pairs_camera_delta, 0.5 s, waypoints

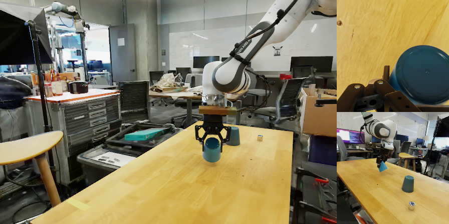R 174 152 867, -3 100 -1, -99 -3 15, 67. Camera 406, -2 -98 -21

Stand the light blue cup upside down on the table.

position x=-9 y=+4 z=-17 rotation rx=-26.0 ry=-0.6 rz=+3.0 grip=-40
